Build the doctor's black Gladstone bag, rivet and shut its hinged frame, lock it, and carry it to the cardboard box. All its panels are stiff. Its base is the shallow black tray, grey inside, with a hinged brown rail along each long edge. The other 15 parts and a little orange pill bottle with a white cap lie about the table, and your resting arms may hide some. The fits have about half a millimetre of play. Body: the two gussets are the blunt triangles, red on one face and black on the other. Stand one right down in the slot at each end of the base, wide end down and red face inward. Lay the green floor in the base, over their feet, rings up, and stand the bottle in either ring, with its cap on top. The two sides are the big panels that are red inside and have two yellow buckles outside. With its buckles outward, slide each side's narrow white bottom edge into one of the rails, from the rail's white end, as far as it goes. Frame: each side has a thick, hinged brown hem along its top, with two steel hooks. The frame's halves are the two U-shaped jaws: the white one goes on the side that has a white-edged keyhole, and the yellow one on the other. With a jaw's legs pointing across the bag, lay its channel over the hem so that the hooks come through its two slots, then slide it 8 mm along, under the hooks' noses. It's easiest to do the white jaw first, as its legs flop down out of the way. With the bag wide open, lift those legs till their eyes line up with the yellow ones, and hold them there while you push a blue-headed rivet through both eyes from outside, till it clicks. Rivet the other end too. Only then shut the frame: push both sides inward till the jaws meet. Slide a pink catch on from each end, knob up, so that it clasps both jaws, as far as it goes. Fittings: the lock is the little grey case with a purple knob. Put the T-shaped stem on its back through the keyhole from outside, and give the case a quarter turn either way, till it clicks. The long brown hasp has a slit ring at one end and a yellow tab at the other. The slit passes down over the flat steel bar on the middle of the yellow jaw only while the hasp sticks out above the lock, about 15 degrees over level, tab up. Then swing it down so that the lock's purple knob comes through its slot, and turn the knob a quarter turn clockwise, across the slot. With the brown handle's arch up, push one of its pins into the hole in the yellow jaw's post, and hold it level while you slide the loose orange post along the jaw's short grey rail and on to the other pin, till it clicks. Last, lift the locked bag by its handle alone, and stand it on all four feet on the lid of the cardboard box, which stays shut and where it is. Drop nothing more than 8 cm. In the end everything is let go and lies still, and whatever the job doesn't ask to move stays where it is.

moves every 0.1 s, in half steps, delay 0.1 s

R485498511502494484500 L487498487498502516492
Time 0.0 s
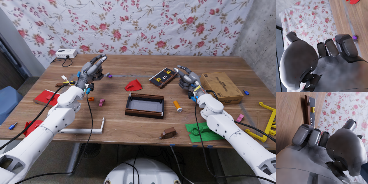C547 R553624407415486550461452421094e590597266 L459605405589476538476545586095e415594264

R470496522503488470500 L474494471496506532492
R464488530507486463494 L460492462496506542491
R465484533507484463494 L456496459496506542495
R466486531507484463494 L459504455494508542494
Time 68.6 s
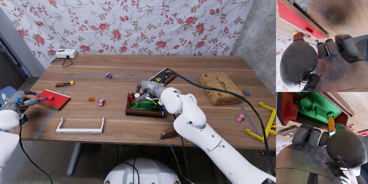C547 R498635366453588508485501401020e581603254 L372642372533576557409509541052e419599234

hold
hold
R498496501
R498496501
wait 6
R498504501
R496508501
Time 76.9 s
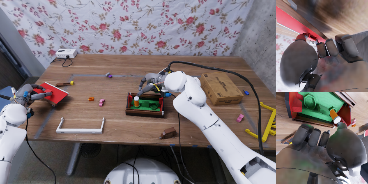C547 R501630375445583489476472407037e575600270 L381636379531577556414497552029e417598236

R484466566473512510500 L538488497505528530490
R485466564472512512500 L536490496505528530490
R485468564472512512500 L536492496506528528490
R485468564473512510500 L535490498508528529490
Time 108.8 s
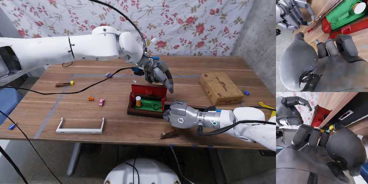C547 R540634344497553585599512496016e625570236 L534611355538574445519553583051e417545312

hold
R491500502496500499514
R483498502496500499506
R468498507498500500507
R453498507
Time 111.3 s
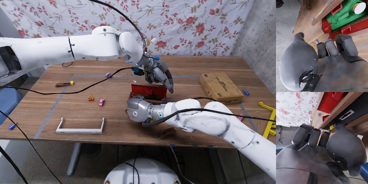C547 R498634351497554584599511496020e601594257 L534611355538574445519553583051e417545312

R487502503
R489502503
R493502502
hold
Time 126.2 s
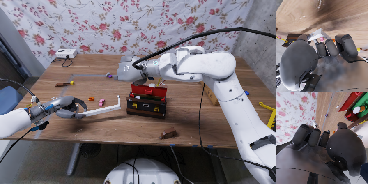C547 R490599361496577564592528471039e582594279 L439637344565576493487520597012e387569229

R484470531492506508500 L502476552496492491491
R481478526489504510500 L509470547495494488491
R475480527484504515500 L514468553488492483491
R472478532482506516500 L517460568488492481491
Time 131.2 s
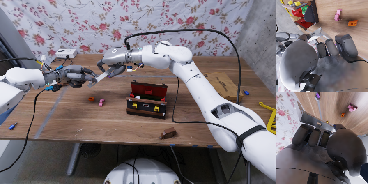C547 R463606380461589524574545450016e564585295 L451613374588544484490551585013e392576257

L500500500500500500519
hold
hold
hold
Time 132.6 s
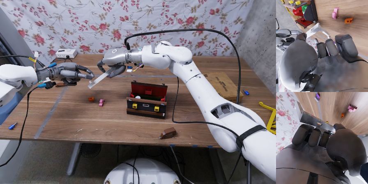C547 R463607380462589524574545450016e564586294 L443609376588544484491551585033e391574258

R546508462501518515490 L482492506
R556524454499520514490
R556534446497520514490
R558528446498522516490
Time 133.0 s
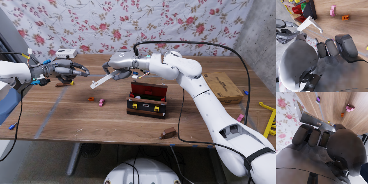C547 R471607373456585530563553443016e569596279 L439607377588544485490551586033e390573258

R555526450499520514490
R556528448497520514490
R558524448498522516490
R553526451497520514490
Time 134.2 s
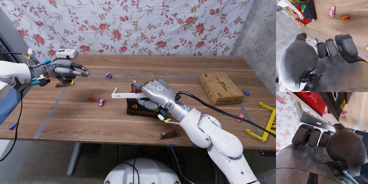C547 R500613349448569550519567428016e576604222 L440607377588544484490551586033e390573258

R536522470498514510490
R530520476499512506490
R525514481499510504490
R515514495
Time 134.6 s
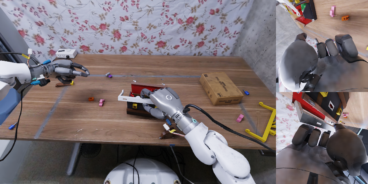C547 R507616343448565555507568427016e575601212 L440607377588544484490551586033e390573258

R509514506
R507512512
R507510514
R507510514
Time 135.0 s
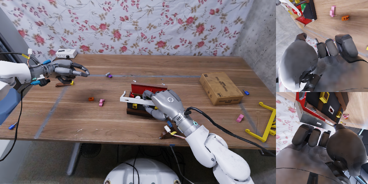C547 R508618345448565555506567426016e575601212 L440607377588544484490551585033e390573258

R507510514
R506504510
R503502505
hold
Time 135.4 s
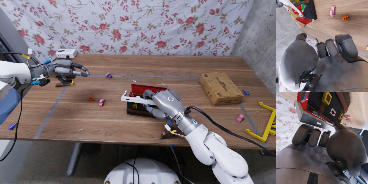C547 R508619346448565555506567426016e575602213 L440607377588544484490551585033e390573258

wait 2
R505504503504500501490
R508506508506500499490
R510510509507500498490
R508508508
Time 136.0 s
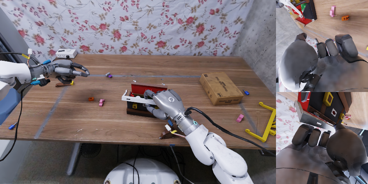C547 R509619347448563558506570429016e576602214 L440607377588544484490551585034e390573258

R507510506
R506512499502500499490
R503514495
R503512495502500499490
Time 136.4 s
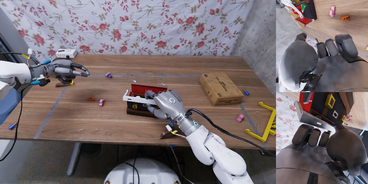C547 R510621348448562559506571430016e576602215 L440607377588544484490551585034e390573258

R502514492505500497490
R500514492509500498490
R500516492
R499516494
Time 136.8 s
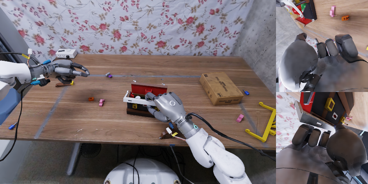C547 R510622347449560562507574433016e576602215 L440607377588544484490551585034e390573258

R501512496
R499508496
R499508496
R499508496
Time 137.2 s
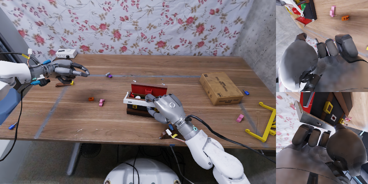C547 R510624346449560562507575434016e577602215 L440607377588544484490551585034e390573258

R499508496
R499508498
R500502498
R500498498
R502494500
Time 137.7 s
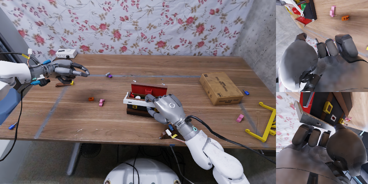C547 R510624346449560562507575434016e576602215 L440607377588544484490551585034e390573258

R502488500
R502490500
R502496500
hold
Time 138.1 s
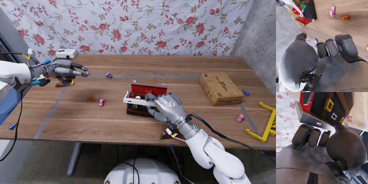C547 R510622346449560562507574434016e577602214 L440607377588544484490551585034e390573258

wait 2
R503498505494500501490
R504498509487500503490
R503494511491500502490
R503494511
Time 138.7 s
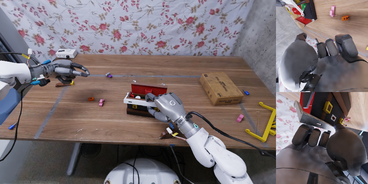C547 R511623347448563558507570429016e577602215 L440607377588544484490551585034e390573258

R502496509
R502498509
R501502506
R501504504
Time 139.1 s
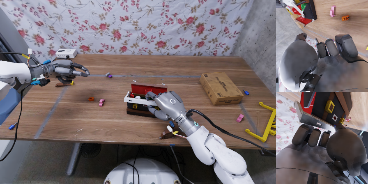C547 R511623348448563557507570429016e577602216 L440607377588544484490551585034e390573258

R500502502
R499502504
R499502506498500501490
R500502510496500501490
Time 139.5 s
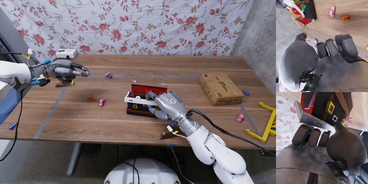C547 R511623349448563557506570429016e577602217 L440607377588544484490551585034e390573258

R498502510494500501490
R498502508494500501490
R499502506494500501490
R499502506492500500490
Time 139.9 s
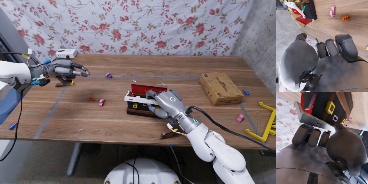C547 R511623350448565555506567426016e576603218 L440607377588544484490551585034e390573258

R498502508492500500490
R500502508494500501490
R500502508494500501490
R502504511493500502490
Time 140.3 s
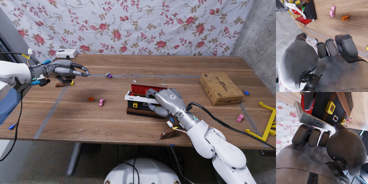C547 R512623352447567552505564423016e576603219 L440607377588544484490551585034e390573258

R502504511493500502490
R501506513492500500490
R501508513492500500490
R500500500500500500490
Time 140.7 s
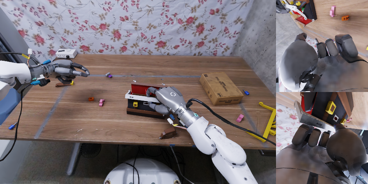C547 R512624354446569549504560420016e576604221 L440607377588544484490551585034e390573258

R500500500500500500490
hold
hold
hold
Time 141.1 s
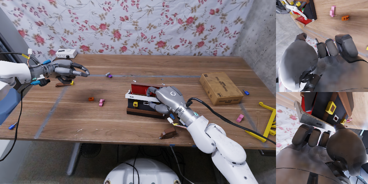C547 R512624354446569549504560420016e576604222 L440607377588544484490551585034e390573258

hold
R501502506489500502490
R502502511479500503490
R503502515477500503490
R503504515477500503490
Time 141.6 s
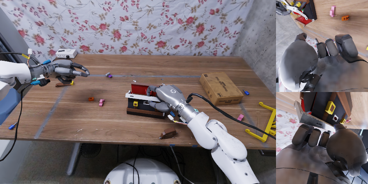C547 R512624355445572542503552415016e575604223 L440607377588544484490551585034e390573258

R502504517475500502490
R503504515477500503490
R503506515483500502490
R503508513485502503490
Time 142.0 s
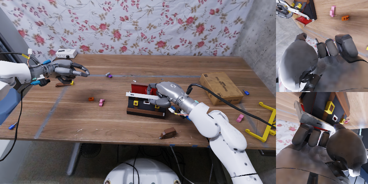C547 R513624358443577530502538407016e574605228 L440607377588544484490551585034e390573258

R502506511489502502490
R502508511489500502490
R503510513485500501490
R502510511487500501490
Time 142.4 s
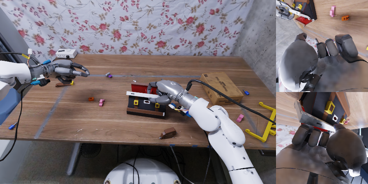C547 R513625360442578524502530405016e573606231 L440607377588544484490551585034e390573258

R500500500500500500490
R500500500500500500490
hold
hold
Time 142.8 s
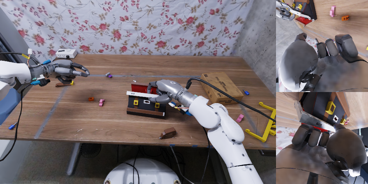C547 R513625361442578521502527404016e573606233 L440607377588544484490551585034e390573258

hold
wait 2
R500500500499502498490
R501502502
R499504504
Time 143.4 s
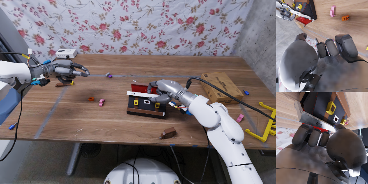C547 R513626361443579521501526403016e572606234 L440607377588544484490551585034e390573258

R499504504
R501506504
R500500500
hold
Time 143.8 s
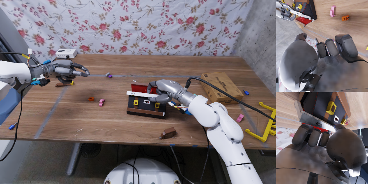C547 R513626362442579521501526404016e572606234 L440607377588544484490551585034e390573258

hold
hold
hold
R495502503
R489502503
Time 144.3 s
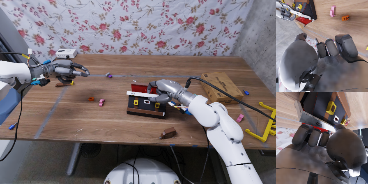C547 R513626362443579521501526404016e572606234 L440607377588544484490551585034e390573258

R485502505
R500500500
R500500500
hold
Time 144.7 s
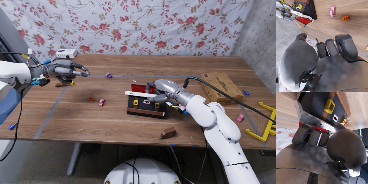C547 R511626362443579521501526404016e571606234 L440607377588544484490551585034e390573258

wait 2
R495502503
R491502504
R491502502
R496502501
R500500500
hold
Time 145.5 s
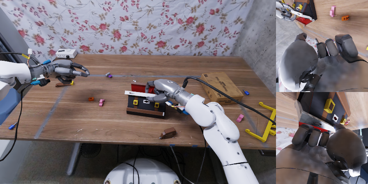C547 R511626362443579521501526404016e571606234 L440607377588544484490551585034e390573258

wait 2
R496494483496500501490
R493488470491500502490
R492486463491500502490
R493492476493500502490
R495496478495500503490
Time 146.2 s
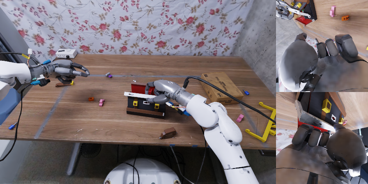C547 R510624358443580518500522402015e570606231 L440607377588544484490551585034e390573258

R493498478495500503490
R493500478494498501490
R494500480494498501490
R494500480
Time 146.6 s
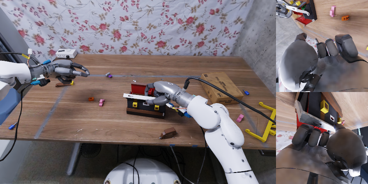C547 R510623354442580515500518402015e569606229 L440607377588544484490551585034e390573258

R494500480496500501490
R494500480
R495502486496500501490
R496502493
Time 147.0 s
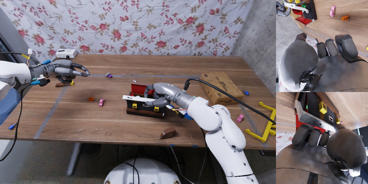C547 R509623352442580513500516401015e568606227 L440607377588544484490551585034e390573258

R497502497
R497502497
R497502497
R497502497
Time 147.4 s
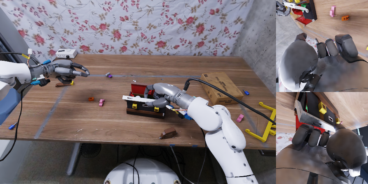C547 R509623351442580513500516401015e568606227 L440607377588544484490551585034e390573258

hold
hold
R499500498500498500524
R499500498500498500524
R499502498500500500519
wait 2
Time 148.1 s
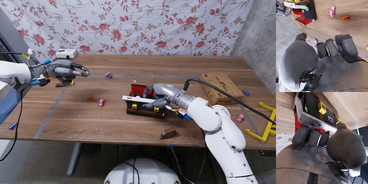C547 R509623351442580512500516401033e568606226 L440607377588544484490551585034e390573258

hold
hold
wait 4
R517476498
R534454494
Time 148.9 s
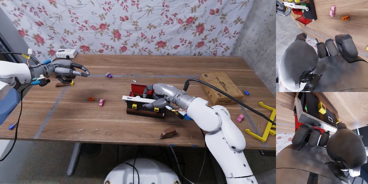C547 R509622350441580511501515401034e569606226 L440607377588544484490551585034e390573258

R557448493502504500500
R567454494500506498500
R555472493499506496500
R557484493499510496500
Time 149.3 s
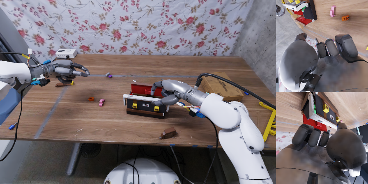C547 R518615348442581512499514401034e571605224 L440607377588544484490551585034e390573258

R567496487497512495500
R578504484495514495500
R550502489499508498500
R550502489499510498500
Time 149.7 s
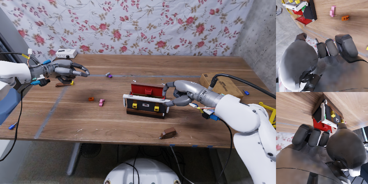C547 R530615346445582514492512401034e573604220 L440607377588544484490551585034e390573258

R563500486497512495500
R578502484496514493500e524486469
R549500491499508496500e519490480
R550502489499510496500
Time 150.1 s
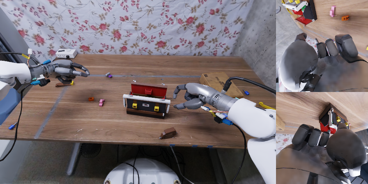C547 R541616343449584516485509402034e575602215 L440607377588544484490551585034e390573258

R562500488497512495500
R578502484495514495500
R549500491499510498500
R550502489499510496500
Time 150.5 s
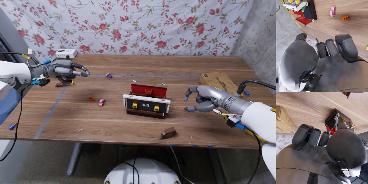C547 R552617341452586517478507403034e577600211 L440607377588544484490551585034e390573258

R561502488497512495500
R577506486495514495500
R549502491499508498500
R550504489499510496500
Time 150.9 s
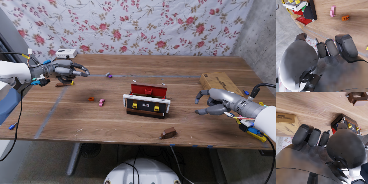C547 R563618338456588518471506404034e578598207 L440607377588544484490551585034e390573258

R561508488497512495500
R576510485495514495500e517486479
R549504491499508498500e515490487
R550508489499508496500
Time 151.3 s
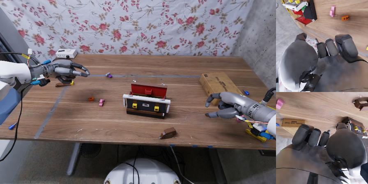C547 R575621335460590519464504407034e580596204 L440607377588544484490551585034e390573258

R561512488497512495500
R576516485495514495500
R549508491497510497500
R549508491499510496500
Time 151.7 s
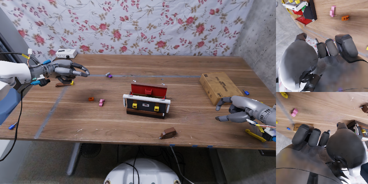C547 R584623333463591519458502409034e581595202 L440607377588544484490551585034e390573258

R558512489499510496500
R574520485495514495500
R547512491497508495500
R547510491499508496500
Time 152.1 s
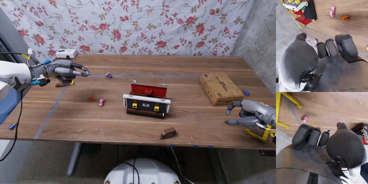C547 R594627330467592519452501412034e582594200 L440607377588544484490551585034e390573258

R560514490497510495500
R576522485495514495500
R549510493499510496500
R547512493499510496500
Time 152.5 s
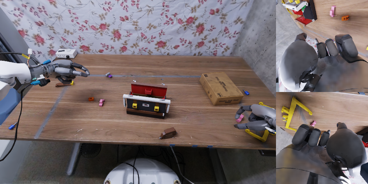C547 R606631328471594519445500416034e583593199 L440607377588544484490551585034e390573258

R558516489499510496500e514492495
R574524485497514495500e517490496
R549514491497508495500
R545512492497508495500
